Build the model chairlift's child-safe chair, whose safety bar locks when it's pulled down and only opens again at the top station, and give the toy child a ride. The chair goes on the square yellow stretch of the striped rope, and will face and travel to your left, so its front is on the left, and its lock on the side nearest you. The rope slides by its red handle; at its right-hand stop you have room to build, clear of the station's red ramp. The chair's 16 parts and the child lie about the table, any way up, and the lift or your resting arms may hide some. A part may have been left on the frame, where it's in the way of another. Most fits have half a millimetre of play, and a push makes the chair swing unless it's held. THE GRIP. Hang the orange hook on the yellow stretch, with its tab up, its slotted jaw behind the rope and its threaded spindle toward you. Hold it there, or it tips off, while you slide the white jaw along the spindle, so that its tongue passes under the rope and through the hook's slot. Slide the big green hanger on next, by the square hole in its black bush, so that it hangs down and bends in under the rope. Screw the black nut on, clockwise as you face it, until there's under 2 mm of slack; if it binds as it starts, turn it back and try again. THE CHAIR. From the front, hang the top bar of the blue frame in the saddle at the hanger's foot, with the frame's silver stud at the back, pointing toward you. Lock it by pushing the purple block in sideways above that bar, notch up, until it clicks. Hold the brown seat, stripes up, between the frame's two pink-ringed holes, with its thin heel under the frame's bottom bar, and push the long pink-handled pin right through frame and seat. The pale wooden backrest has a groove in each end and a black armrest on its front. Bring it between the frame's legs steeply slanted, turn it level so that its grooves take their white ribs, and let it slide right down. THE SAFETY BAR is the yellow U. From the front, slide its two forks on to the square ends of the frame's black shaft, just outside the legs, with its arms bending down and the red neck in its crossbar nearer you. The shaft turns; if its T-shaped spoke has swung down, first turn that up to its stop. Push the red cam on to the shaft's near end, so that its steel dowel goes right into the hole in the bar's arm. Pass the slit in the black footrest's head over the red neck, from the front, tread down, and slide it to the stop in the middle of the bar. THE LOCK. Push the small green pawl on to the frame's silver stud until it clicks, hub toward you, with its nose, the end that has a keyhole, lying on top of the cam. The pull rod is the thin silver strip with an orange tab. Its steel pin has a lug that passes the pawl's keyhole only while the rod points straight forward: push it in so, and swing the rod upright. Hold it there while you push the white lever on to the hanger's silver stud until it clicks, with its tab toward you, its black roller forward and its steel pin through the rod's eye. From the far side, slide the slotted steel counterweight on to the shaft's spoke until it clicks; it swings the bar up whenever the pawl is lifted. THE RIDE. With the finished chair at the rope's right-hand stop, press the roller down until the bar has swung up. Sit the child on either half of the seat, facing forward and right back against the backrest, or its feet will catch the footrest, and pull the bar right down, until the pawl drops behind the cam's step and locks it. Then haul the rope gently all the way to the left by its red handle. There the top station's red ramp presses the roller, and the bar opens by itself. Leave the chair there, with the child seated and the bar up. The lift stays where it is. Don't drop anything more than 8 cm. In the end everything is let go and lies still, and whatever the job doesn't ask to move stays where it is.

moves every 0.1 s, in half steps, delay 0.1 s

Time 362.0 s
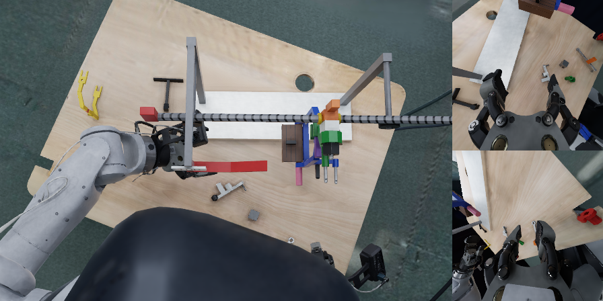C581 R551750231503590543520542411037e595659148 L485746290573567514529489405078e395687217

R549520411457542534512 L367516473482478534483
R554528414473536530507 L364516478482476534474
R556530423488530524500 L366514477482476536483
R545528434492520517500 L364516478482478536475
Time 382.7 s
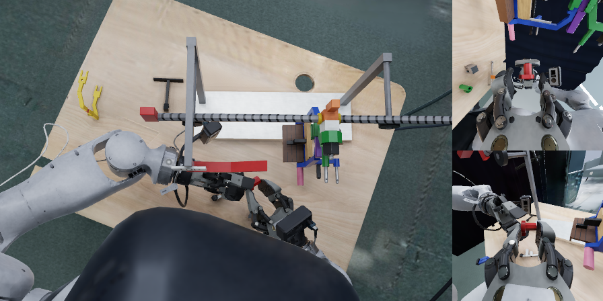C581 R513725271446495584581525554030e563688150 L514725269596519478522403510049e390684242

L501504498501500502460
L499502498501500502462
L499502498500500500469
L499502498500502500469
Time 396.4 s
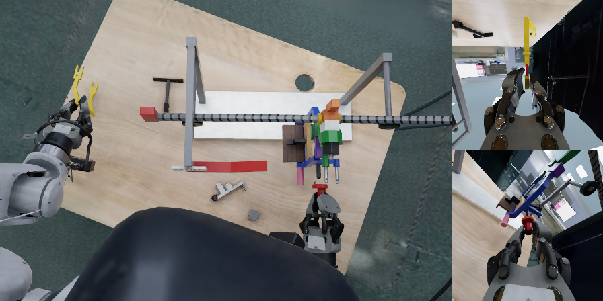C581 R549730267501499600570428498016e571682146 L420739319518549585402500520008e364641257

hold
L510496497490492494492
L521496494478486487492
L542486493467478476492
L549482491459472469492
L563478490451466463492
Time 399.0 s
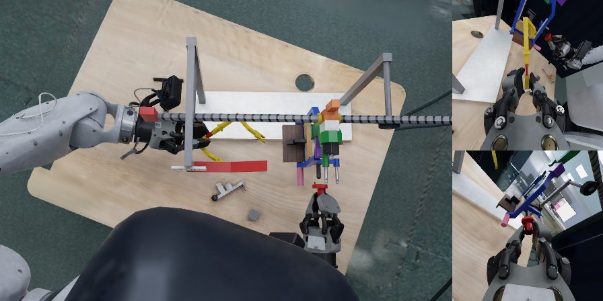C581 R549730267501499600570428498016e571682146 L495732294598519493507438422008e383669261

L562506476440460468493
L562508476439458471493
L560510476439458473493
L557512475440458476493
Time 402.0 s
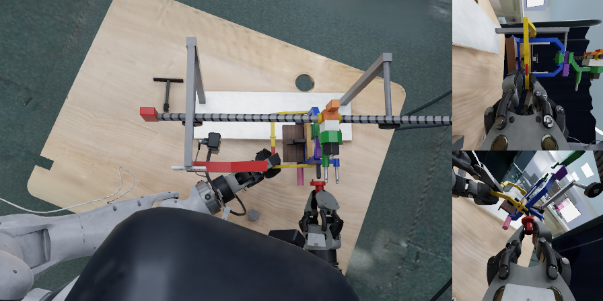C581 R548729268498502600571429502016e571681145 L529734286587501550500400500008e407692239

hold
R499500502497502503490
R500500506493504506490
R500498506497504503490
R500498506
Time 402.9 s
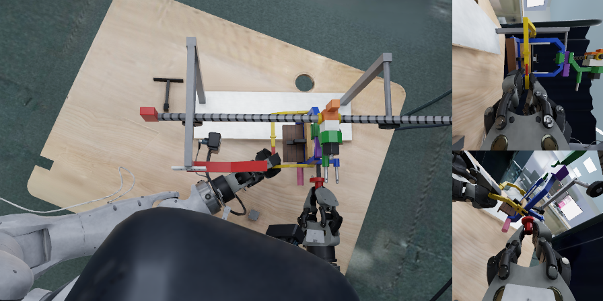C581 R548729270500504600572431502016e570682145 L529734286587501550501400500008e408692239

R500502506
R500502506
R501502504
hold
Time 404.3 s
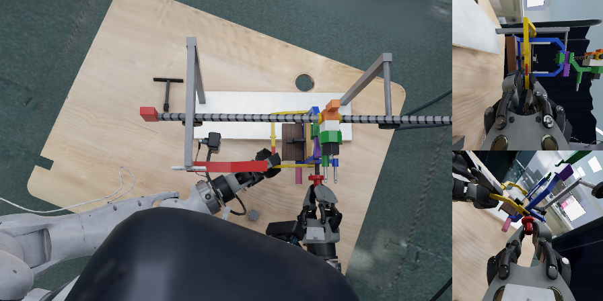C581 R548729271498504600572431505016e571682146 L529734286587501550501400500008e408692239

R502506499505504503490
R500506500493502498490
R502500499493500498490
R499500498
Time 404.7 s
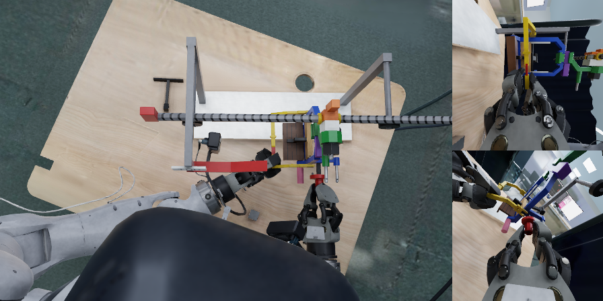C581 R548729271500504600573431503016e570683147 L529734286587501550501400500008e408692239

hold
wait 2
R501502502 L504502499
R501502504 L508502500502500501492
R500500508 L509500502
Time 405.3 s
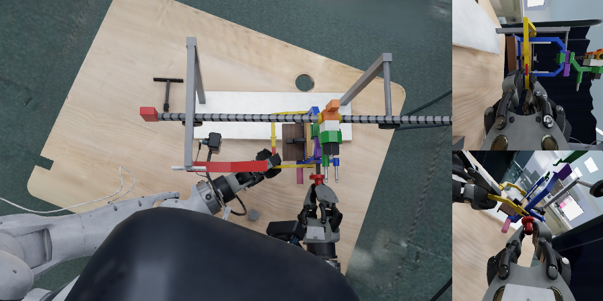C581 R548729272499504600573431503016e570683147 L530734286587501550501400500008e408692239

R501500510 L509498502
R500500506 L508498500
L508500500
L507500502
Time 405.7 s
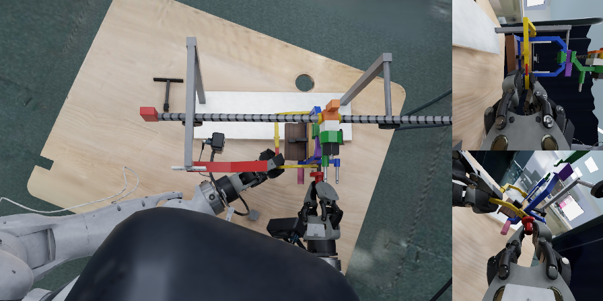C581 R548729273500504600573431503016e570683147 L531734286587501550501400499008e410693239

L507500502
L504500501
hold
hold
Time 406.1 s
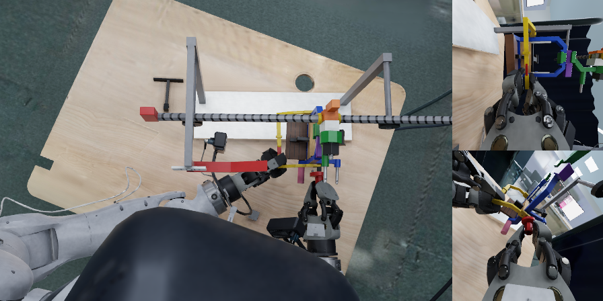C581 R548729273500504600573431503016e570683147 L532734286587501550501400499008e410693239

hold
R499500498 L498500501
R499500496 L494500502
R499500498 L492502502500502500493
L490502503
L494500502
L496500501
hold
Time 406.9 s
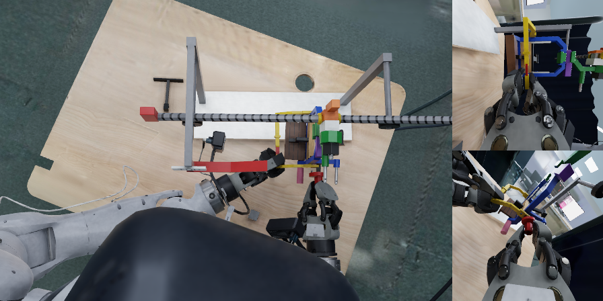C581 R548729273499504600573431503016e570683147 L531734286587501549501400499008e409692240

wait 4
R502500499500504500490 L499500504499504498493
R502500499500506500490 L498502507499508498493
R498502501500508500490 L499502511501510498493
R498502501500508500490 L499502511503510497493
L502502508
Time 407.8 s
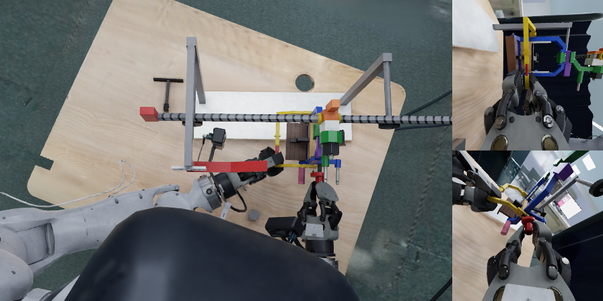C581 R548729273504504600572431500016e569684147 L531734287590498543499400499008e409692242

L507502504
L512500499
L514498498
R496500499 L510498497
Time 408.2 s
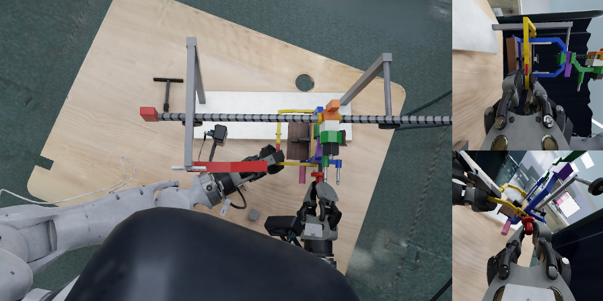C581 R549729273506504600572431498016e568684147 L531735288590498543499400499008e410692243

R494500500 L508498498
R494502500 L506498498
R494502500 L506498498
R494500500 L505496497
R494500500 L505496497
R494500500 L505498497
R496502499 L505498497
R496502499 L505498497
R496500499 L505496497
R496500499 L505496497
R496502499 L505498497
R496502499 L505498497
R496500499 L503496497
R496500499 L501496496
R496502499 L498496494
R496502499 L497496495
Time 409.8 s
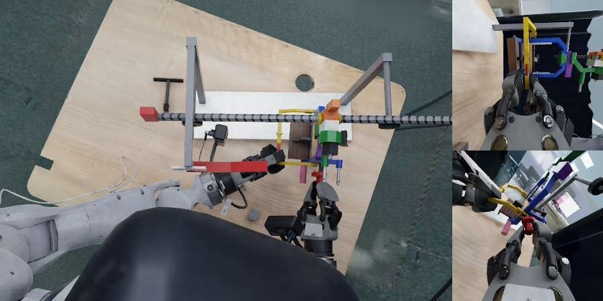C581 R549729273506504600572431499016e568684147 L531735288590499543499400498008e410692243

L499496496
hold
hold
hold
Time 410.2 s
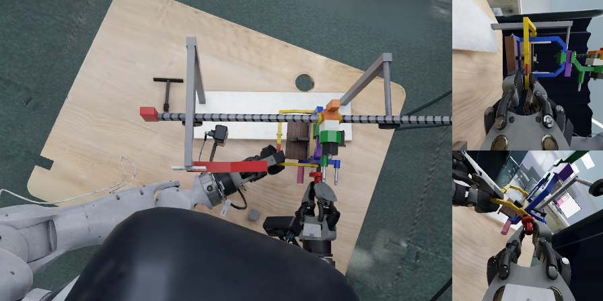C581 R548729273505504600572431499016e568684147 L531734288591498542499400498008e409692243

L500500500499502502493
L501500502499504504493
L505500503
L509500502
L510500499
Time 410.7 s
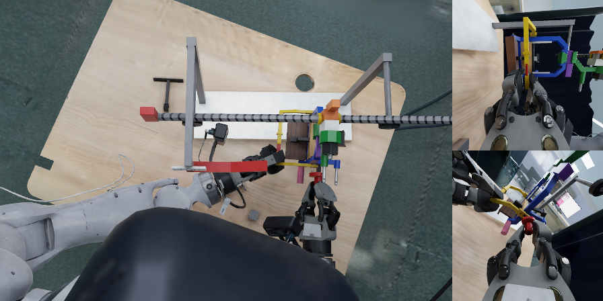C581 R548729273505504600572431499016e568684147 L532734288591500541501400499008e409692244

L510500499
L508500500
L504502501
hold
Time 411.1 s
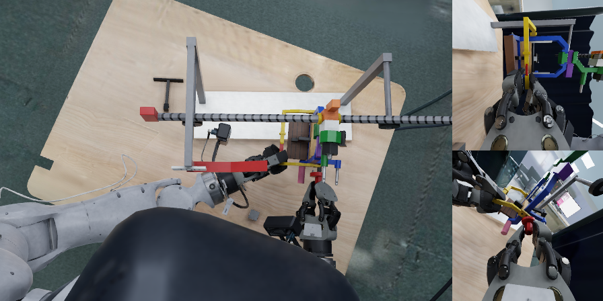C581 R548729273505504600572431499016e568684147 L533734288591500541501400499008e410692244

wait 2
R496500501 L504502501
R496500499 L508500500
R494500500 L510500499
R494500500 L509500502500502500493
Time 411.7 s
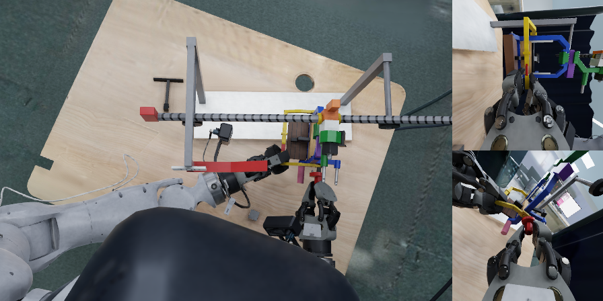C581 R548729273505504600572431499016e567684147 L534734288591500541501400499008e411692244

R496500499 L504500501
hold
R496500499
R496500499
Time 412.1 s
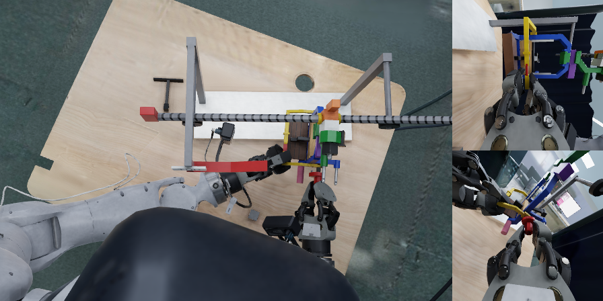C581 R548729273506504600572431499016e566685147 L535734288592500540501400499008e412692244

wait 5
R497500505503506495490
R498502509506514492490
R499500511499512498490
R499500511493508504490
R501498510494498502490
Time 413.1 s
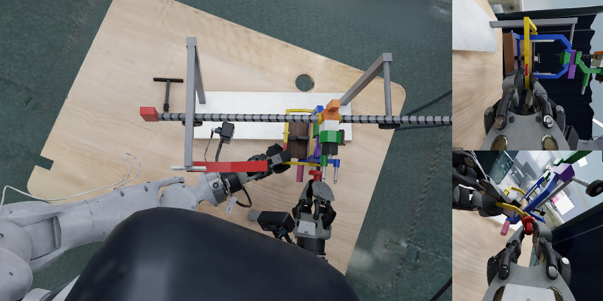C581 R547729274513504599570429494016e563687148 L535734288591500541501400499008e412692244

R502498508498492499490
R502500508504494499490 L503500495
R501500510509502502490 L503500495
R501500512504504501490 L503500495
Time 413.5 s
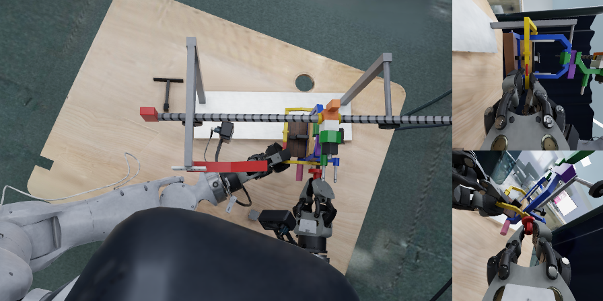C581 R547730275511502599570429494016e564687148 L535734289591500541501400499008e412692244

R501500512496500499490 L503500495
R502498508 L502500493
R502498506e491502498 L504500491
R502498506e489502497 L504500491
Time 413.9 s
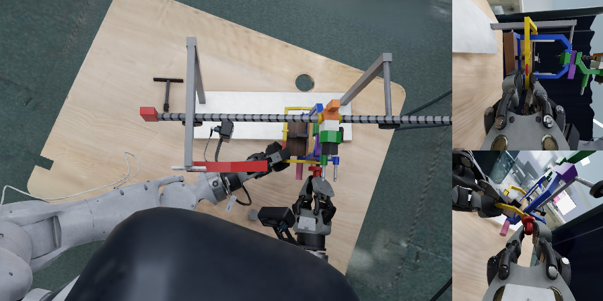C581 R547730276511504599570429495016e563687149 L534734289591500541501400498008e412692244

R503498503 L504500491
R503498503 L504500491
R503498503 L504500491
R501498504 L504500491
R501498504 L504500491
R502498506 L504500491
R502498506 L504500491
R501498504 L504500493
R501498504 L504500493
R501498504 L504500491
R501500502500500492490 L502500491
R500500500500502484490 L502500493
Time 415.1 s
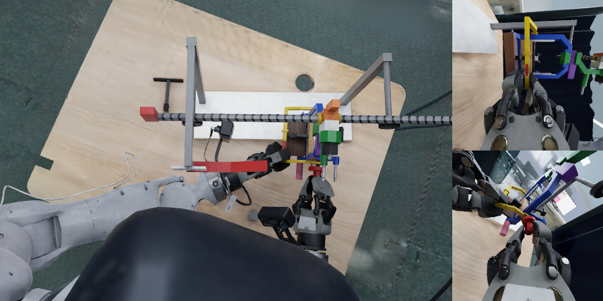C581 R547730276511504599568427495016e562687148 L535735289591500541501400498008e412692244

R500502500500502484490 L502500493
R499502502498500486490 L502500493
R499500504500498506490 L502500493
R499500504501498527490 L502500493
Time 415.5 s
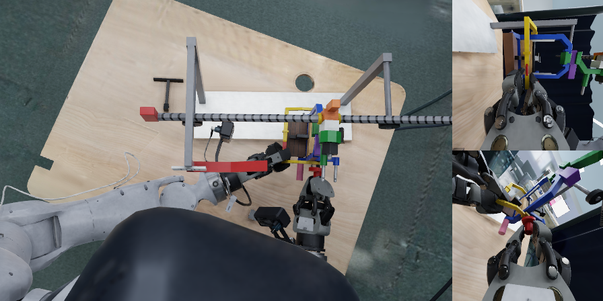C581 R547730275513503599564424494016e561688148 L535735289591500541501400498008e412692244

R499498504502498531490 L502500493
R499498502503498528490 L503500495
R499500504501498504490 L502500493
R499500504499498480490 L502500493
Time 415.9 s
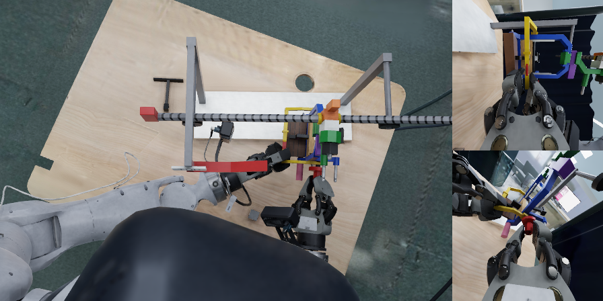C581 R547730276512504599575434494016e562688148 L535735289591500541501400499008e412692244

R499500504498500484490 L502498493
L503498495
L501500496
L501500496
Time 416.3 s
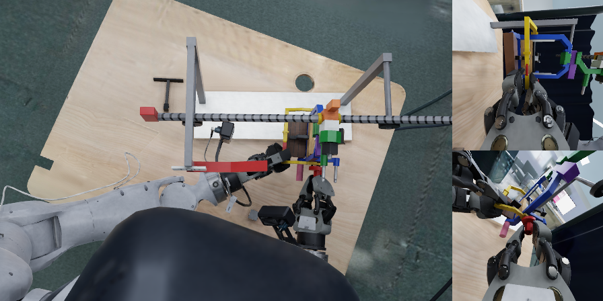C581 R548730276512504599570429494016e562688148 L535735289591500541501400499008e412692244

L501498496
L501500496
L501500496
L501498496
L501498496
L501500496
L501500498
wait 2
R499500502499496496490 L501500496
R499500504496492493490 L501500496
R499500504499494502490 L500500494
R499500504500498515490 L500500494
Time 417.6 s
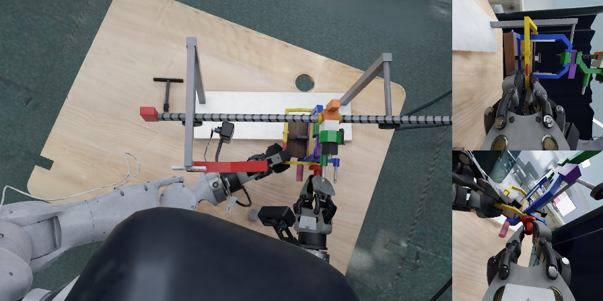C581 R547730276510505599570428496016e563687148 L535735288591500540501400499008e412692244

R499500504500500506490 L500500494
R499500504498500494490 L500500494
L500500494
L500500494
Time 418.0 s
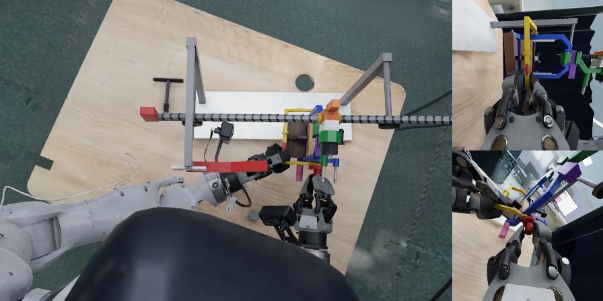C581 R547730276510505599570429497016e563687148 L535735288591500541501400499008e412692244

L501500496
L501500496
L501500496
L501500496
L501500496
L501500496
L501500496
L501500496
L501500496
L501500496
L501500496
R498500499 L498504494
R497500497 L497510495
R497500497 L497510495
L497508497500500500520
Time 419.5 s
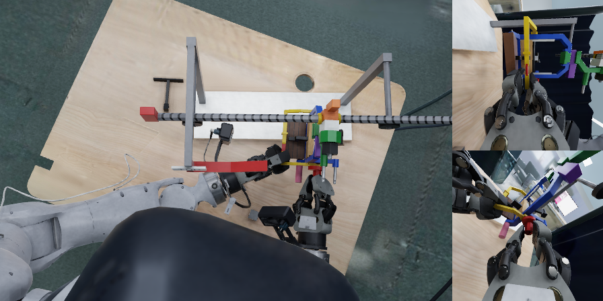C581 R547730276510505599570429497016e563687148 L534735288591499540500400499008e412692244

L497508497501500502520
L499506498501500502516
L497504505
L494506508
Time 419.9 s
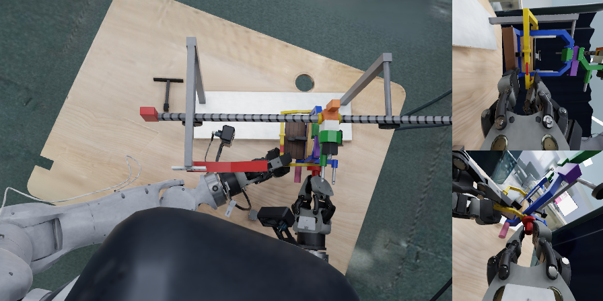C581 R547730276510505599570429497016e563687148 L535735286592499539500400498025e412692244

L494506508
L494506508
L494506508
L492506510
L492506510
L494506508
L494506508
L494506508
L494506508
L494506508
L494504508
L495504505
L495504505
L495504505
L495504505
L495504505
L495504505
L497504505
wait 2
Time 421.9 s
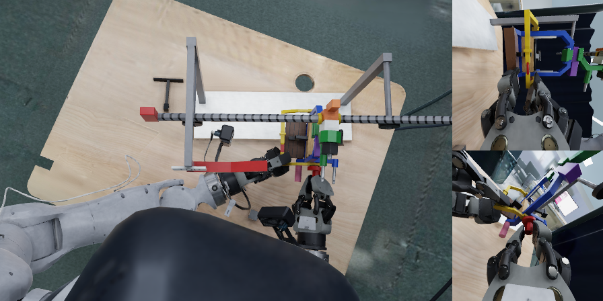C581 R547730276510505599570429497016e563687148 L534736287592499540500400498025e410692243

hold
L480500493
L459500484
L434494493498494492500
L424480503496486485500
L406480529494474477500
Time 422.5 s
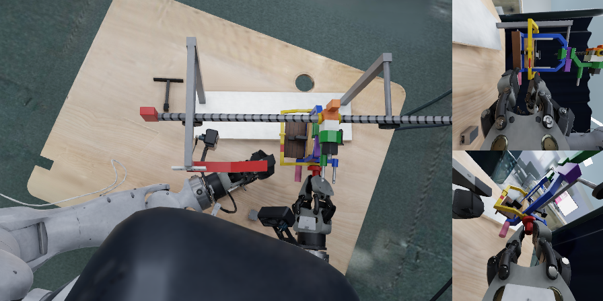C581 R547730276510505599570429497016e563687148 L522736287589497545497400500026e404691240

L396476544492466471500
L390480560488460470500
L389482564484458469500e486498454
L392488570477454469500e491500451
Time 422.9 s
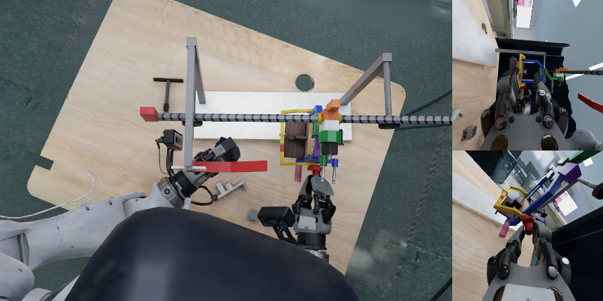C581 R547730276510505599570429497016e563687148 L499733298572485568476403505026e399689234

L393490574471450466500
L402494575464448466500
L408498576458448466500
L414510568452450467500e507502448
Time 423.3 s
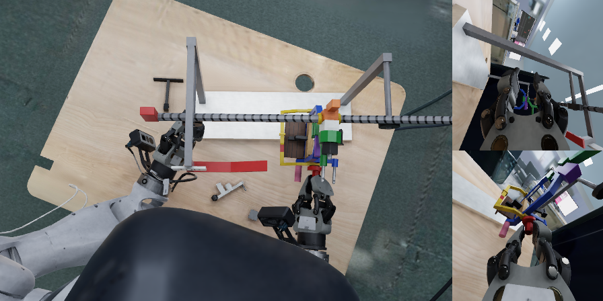C581 R547730276510505599570429497016e563687148 L477735314538496592451414517026e397689227

L421518560450452468500e515504440
L421530547448452466500
L430536541446456469500
L447542533442460470500
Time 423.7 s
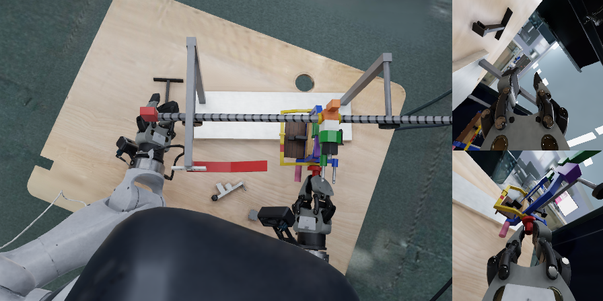C581 R547730276510505599570429497016e563687148 L460745323509531595428436528026e399689221

L454542529443462472500e526510497
L466540521441464472500e535514507
L471540516439464473500
L488532518440468475500
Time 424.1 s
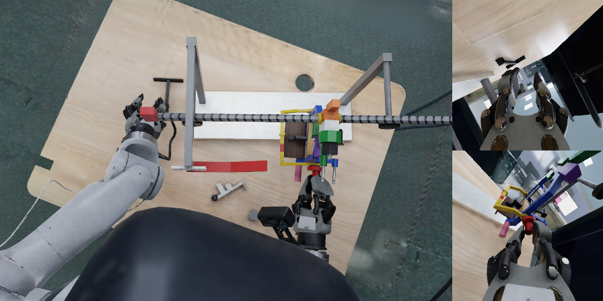C581 R547730276510505599570429497016e563687148 L452759324496571570412465531026e404692224

L497526519440468475500
L520508528441466478500
L536492536444466482500
L557472545454472483500
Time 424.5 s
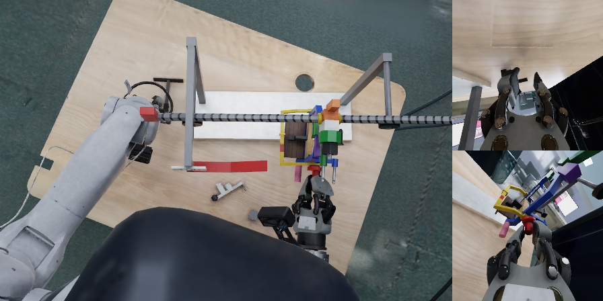C581 R547730276510505599570429497016e563687148 L453765324496596529402490519026e415693239

L556468541460476488500
L548470535471480491500
L539474531480484493500
L523484517489492497500
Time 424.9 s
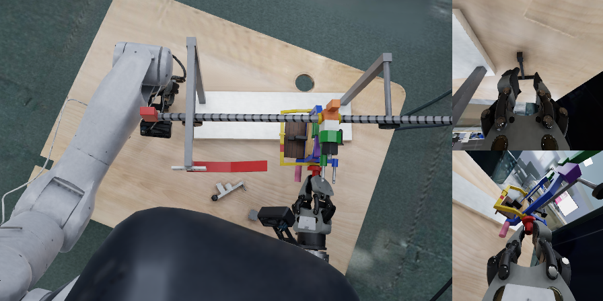C581 R547730276510505599570429497016e563687148 L462761329500600503400500505026e426690255

L510488514e497490521
L502494508
L506494507
L506492507
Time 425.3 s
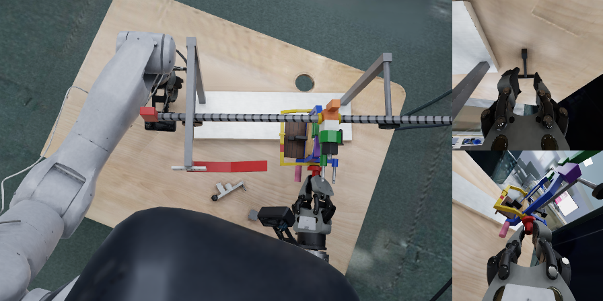C581 R547730276510505599570429497016e563687148 L462761330500600502400500505026e426688260

L506492507
L506492507
L508494506
L508494506
L505494505
L505494505
L505494505
L505494505
L508512506503500497500
L510530508
